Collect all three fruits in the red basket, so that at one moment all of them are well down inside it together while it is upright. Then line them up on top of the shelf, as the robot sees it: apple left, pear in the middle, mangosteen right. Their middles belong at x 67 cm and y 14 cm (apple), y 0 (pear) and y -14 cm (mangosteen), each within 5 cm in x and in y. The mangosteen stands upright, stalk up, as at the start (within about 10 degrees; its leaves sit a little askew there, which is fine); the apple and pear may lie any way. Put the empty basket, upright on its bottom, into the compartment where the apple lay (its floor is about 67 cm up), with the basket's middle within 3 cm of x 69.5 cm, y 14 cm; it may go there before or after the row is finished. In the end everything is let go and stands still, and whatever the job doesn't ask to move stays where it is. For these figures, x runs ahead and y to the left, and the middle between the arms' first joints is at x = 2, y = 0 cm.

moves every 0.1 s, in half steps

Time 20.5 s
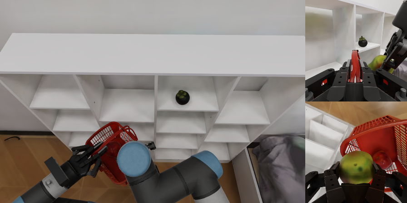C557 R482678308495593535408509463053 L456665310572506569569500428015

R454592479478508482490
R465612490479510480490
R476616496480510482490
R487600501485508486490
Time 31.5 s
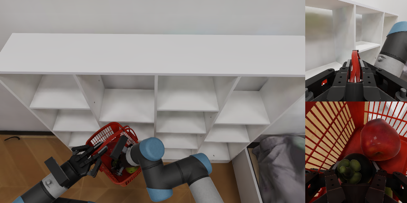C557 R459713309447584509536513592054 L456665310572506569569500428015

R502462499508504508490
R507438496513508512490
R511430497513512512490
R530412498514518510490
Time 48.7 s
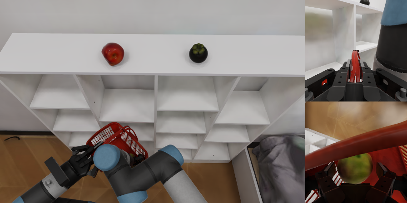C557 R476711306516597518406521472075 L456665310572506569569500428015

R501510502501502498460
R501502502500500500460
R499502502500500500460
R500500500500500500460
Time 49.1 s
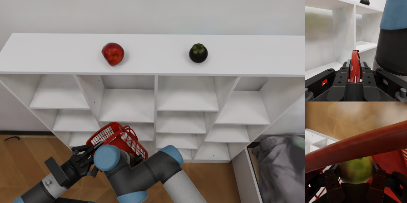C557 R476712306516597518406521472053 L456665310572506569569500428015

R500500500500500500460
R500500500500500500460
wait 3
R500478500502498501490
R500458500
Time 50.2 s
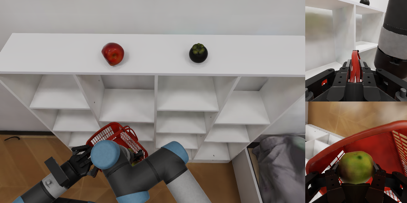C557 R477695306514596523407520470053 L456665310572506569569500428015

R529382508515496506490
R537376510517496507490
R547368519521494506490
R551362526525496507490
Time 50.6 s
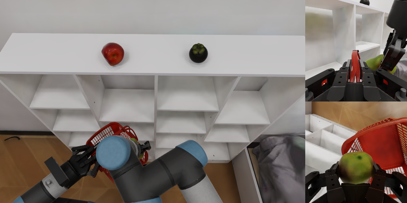C557 R483676308509594532407519470053 L456665310572506569569500428015

R550360545527496507490
R547362556528496510490
R541368571530496510490 L503494503502492501490
R538370575530496510490 L509486507502482501490
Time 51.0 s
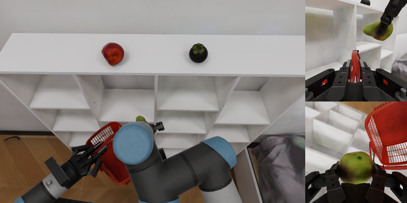C557 R492648320502586550406519471053 L456664311570506571572500430015

R534374582531498508490 L514476510503470503490
R531374585531498508490 L515472512503464505490
R527380592529500508490 L517470513503460505490
R525384596526502509490 L517472515503460503490
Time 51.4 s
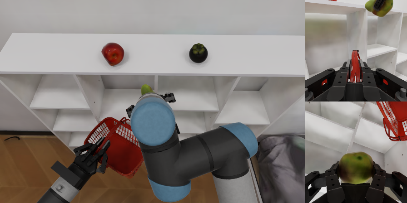C557 R497625336497575566406520474053 L459659313551506586586503448015

R523402606521504508490 L518474517503460503490
R523416614519506507490 L519476522503460503490
R517444611512506503490 L522478527501458502490
R515466604508506502490 L523480531499458502490
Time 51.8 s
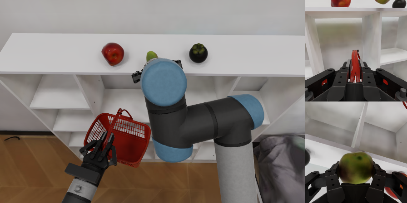C557 R501611355497568573404519479052 L462654318527505596596506473015

R509494581 L523484537499460502490
R509510567500504500490 L524488540499462502490
R505518543 L520492534500470500490
R504516532498502499490 L515494527500476500490
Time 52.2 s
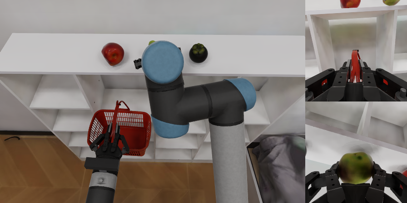C557 R502612366499568574404519481052 L466652324505505600600506495015

R503510518498502501527 L506496514500488500490
R503506511498500501527 L504498507
R501502504500500500527
R501502502500500500521
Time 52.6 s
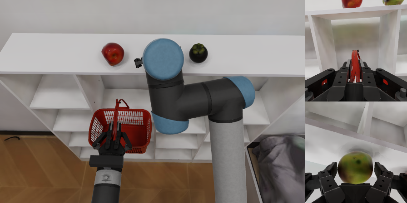C557 R502613368499568573404518481074 L467652325501505600600506499015

R502500501500502500510
hold
hold
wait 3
R500488484 L500502523
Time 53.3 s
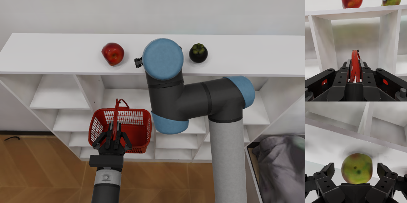C557 R502613368499568573403518482079 L467652326501505600600506499015

R501476467 L500502544
R502464447 L501504573
R502458438 L502502583
R508458417 L502502598
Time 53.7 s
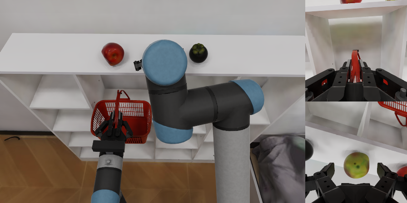C557 R503607359499569573403518482079 L467652339501505600600506499015

R512460404 L503502602
R516464388 L502502606
R514466388 L501502608
R513474408 L502502606
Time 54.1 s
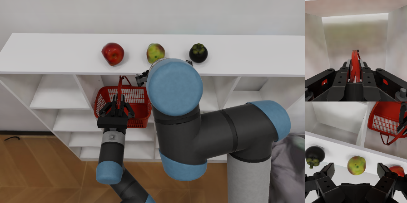C557 R505601341499569573403518482079 L467653358501505600600506499015

R508480432 L501502602
R505490466 L502508577
R501496482 L501514556
R499498496 L501514525500500500535
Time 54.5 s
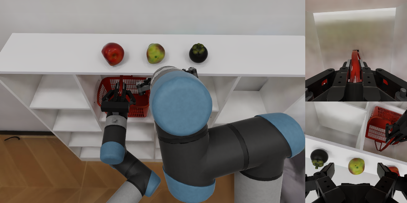C557 R506600335499568573403518482079 L468654371501505600600506499015

R501498496 L499508510500500500535
L500502500500500500535
L500500500500500500527
L501500498500500500516
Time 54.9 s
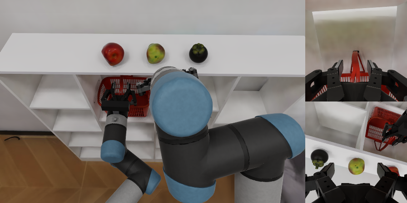C557 R506600334499568573403518482079 L468655373501505600600506499048

hold
hold
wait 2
L499500475
L497498451
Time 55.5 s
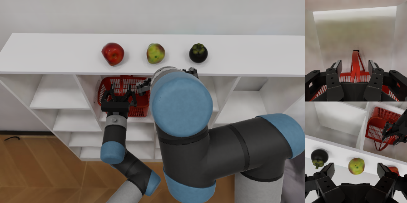C557 R506600334499568573403518482079 L467655370501505600600506499050

L494496407
L493494382
L491494367
L492494371
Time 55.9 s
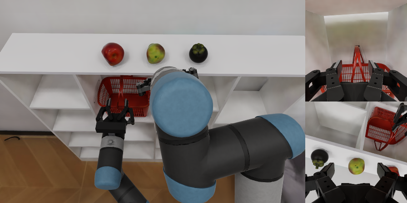C557 R506600334499568573403518482079 L466654352501505600600506499050

L494496401
L497496429
L498498468
L500500485
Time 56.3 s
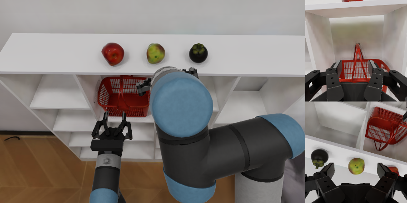C557 R506599334499568573403518482079 L465653337501505600600506499050

hold
hold
hold
hold
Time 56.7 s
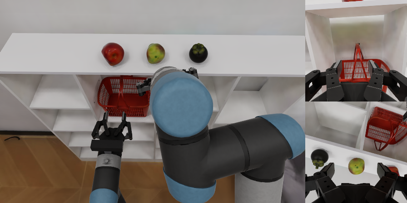C557 R506599334499568573403518482079 L465653337501505600600506499050

hold
hold
hold
hold
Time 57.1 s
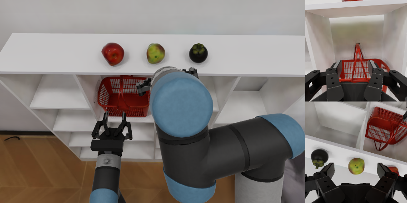C557 R506599334499568573403518482079 L465653337501505600600506499050

hold
hold
hold
hold
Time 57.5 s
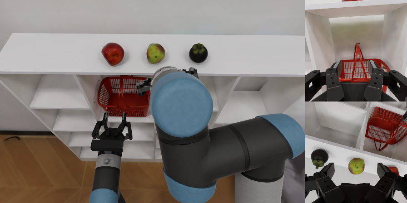C557 R506599334499568573403518482079 L465653337501505600600506499050

done
